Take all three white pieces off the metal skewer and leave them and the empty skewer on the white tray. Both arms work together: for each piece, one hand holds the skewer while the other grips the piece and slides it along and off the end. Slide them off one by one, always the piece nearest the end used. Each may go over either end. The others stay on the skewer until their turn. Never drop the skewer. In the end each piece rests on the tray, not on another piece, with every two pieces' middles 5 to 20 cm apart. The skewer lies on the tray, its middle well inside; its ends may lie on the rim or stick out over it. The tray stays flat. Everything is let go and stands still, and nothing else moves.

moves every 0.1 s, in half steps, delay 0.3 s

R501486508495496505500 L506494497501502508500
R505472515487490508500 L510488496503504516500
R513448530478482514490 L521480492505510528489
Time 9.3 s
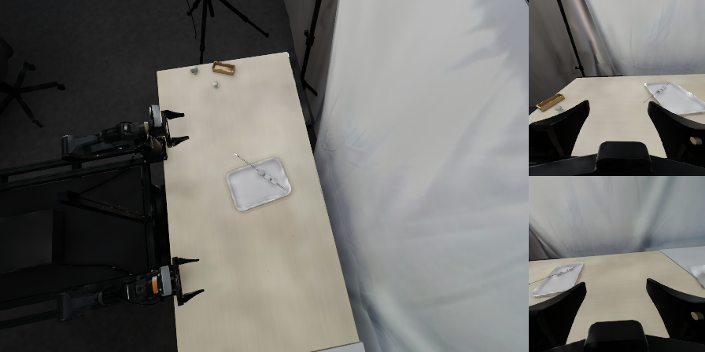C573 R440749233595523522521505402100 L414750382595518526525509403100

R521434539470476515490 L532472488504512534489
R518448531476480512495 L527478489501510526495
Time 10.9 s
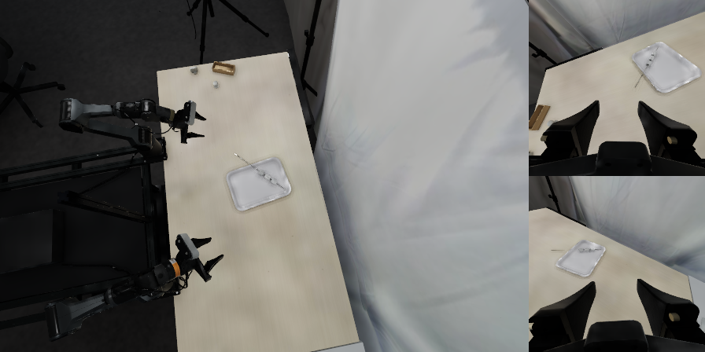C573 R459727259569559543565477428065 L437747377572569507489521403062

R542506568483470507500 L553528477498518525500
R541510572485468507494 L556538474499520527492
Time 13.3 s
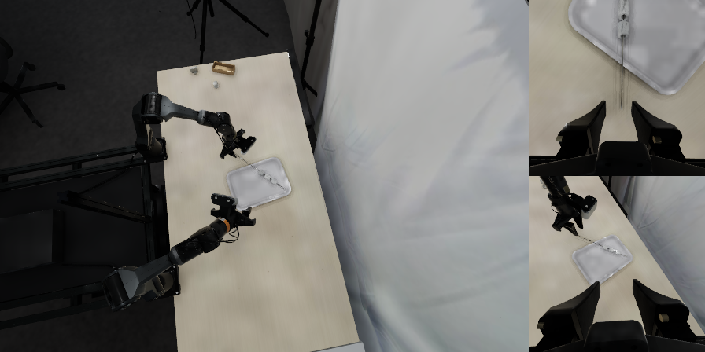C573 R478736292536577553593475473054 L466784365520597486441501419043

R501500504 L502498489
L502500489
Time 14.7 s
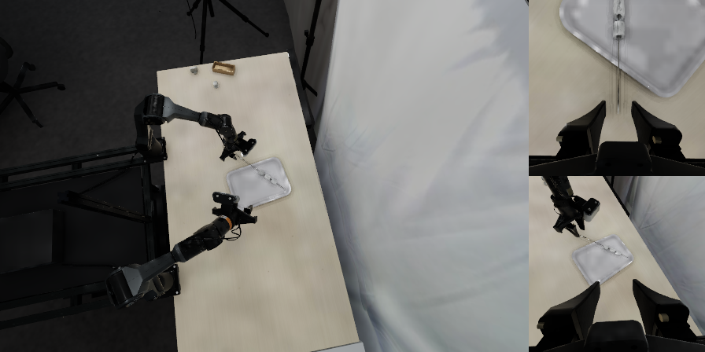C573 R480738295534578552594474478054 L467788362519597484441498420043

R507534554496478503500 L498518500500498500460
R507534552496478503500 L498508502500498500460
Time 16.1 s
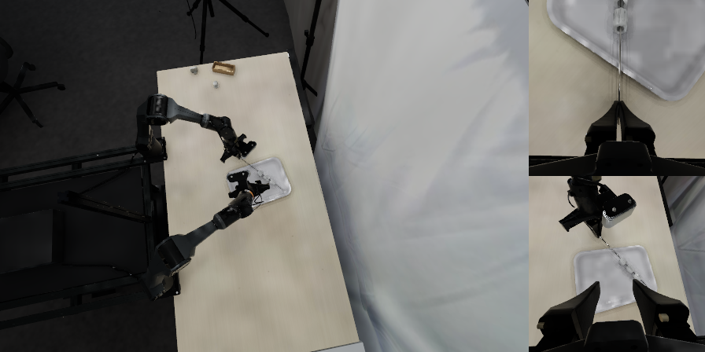C573 R484763323505584554596481520054 L466790363521596480436498423001

R488528526500486502500 L480486548500530498499
R488524522502486502500 L483488542499526496499
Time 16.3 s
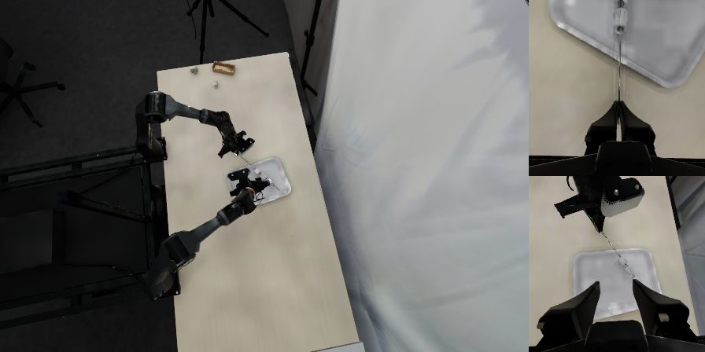C573 R484767326501584554595482526054 L464789368519596478429498430001

R490522522502488502500 L486490539499524496499
R490522522503488504500 L486492537500524498499
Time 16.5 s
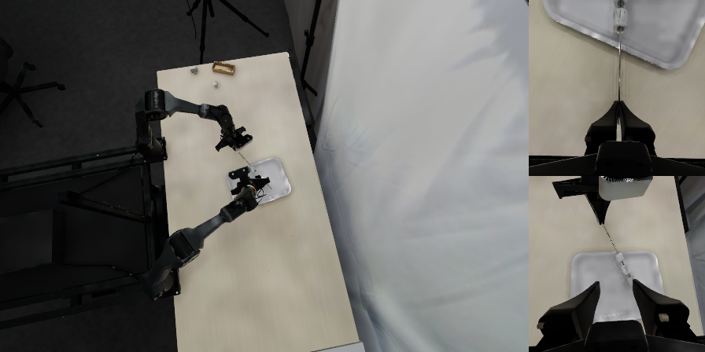C573 R483771329498584554593483531054 L461789374516596475421497439001

R491518518503490504500 L487492533500518498499
R490514514503492504500 L490494526498516500499
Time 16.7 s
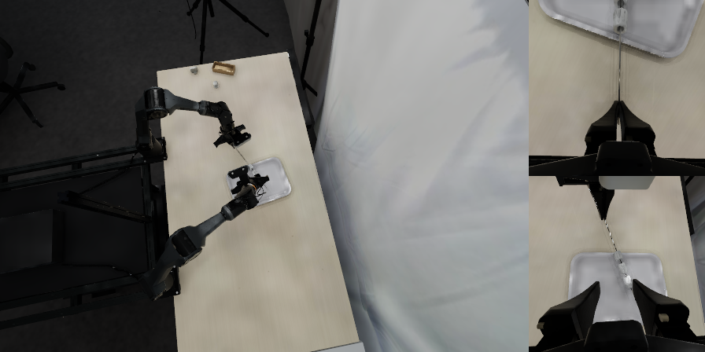C573 R483773331497584554592482533054 L461788376515595474418498443001

R490508512502494502500 L492496524498514500499
R492506512502494502500 L492498522498512500499
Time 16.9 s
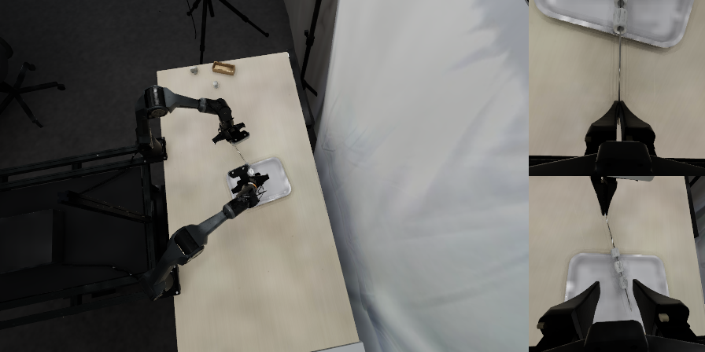C573 R482776332494584554592483536054 L459788379514595473414498449001

R492506512502494502500 L491498520498510500499
R492508512502494502500 L491498518498510500499
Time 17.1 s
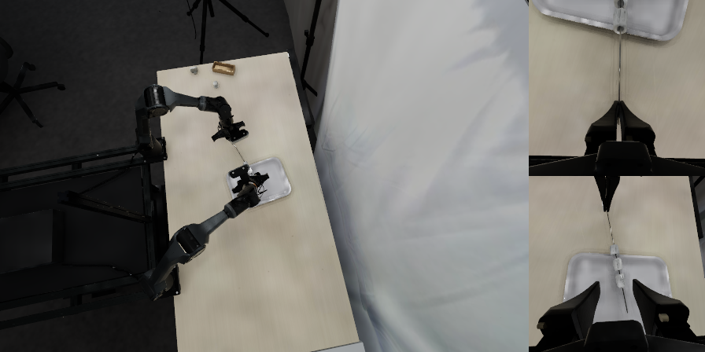C573 R482777332494584554591483537054 L459788381513595473413498452001

R492508510503494504500 L491496518498510500499
R492506510 L495496515500508500499
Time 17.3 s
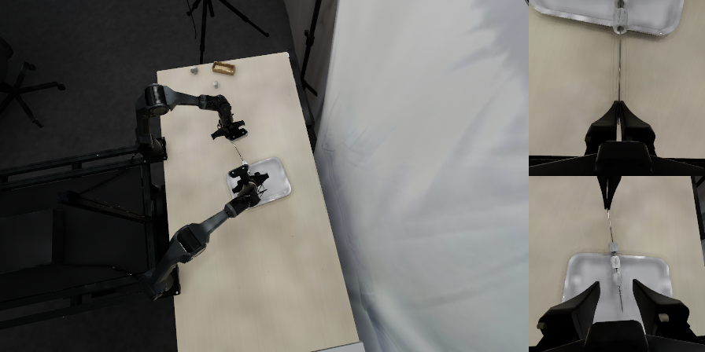C573 R482777333493584554591483538054 L458788382512595472411498454001

R493500505 L496496511
R495496505 L497496507
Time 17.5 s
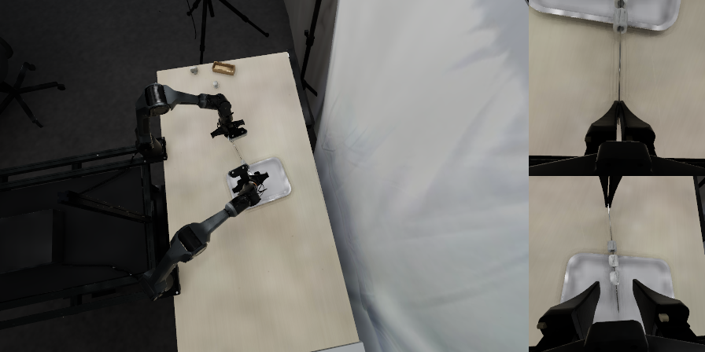C573 R482779334492584553590483540054 L457789383512595471410498457001

R494494503 L499496506
R494494503 L499496506
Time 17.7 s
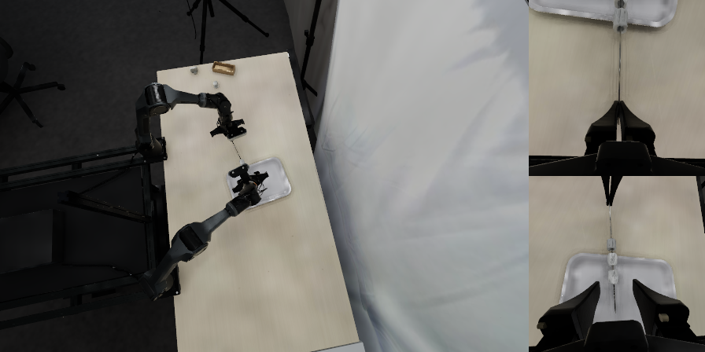C573 R481779334491584553590484540054 L457788384512595471409499458001

R494496503 L497496505
R496496501 L497498505
